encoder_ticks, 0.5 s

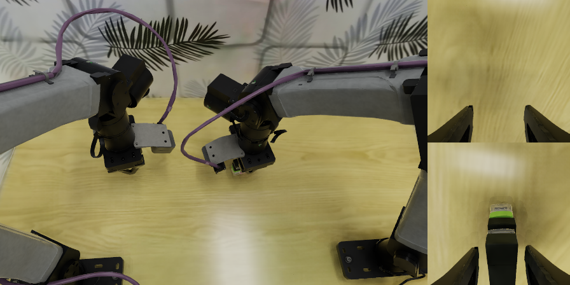R joints 50 111 73 -53 0 -53, 219 -51 42, -1 -2 -100, 97 22 -1, 37. L joints -26 87 53 -57 0 51, 218 204 77, -1 1 -100, -98 -22 0, 41. Camera -66 68 652, 48 -7 -87, -7 -100 4
2616,3311,2875,1448,2051,1446,37,1748,3041,2655,1405,2043,2631,41

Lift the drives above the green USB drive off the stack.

2616,3311,2875,1450,2050,1446,9,1748,3041,2655,1405,2043,2631,40
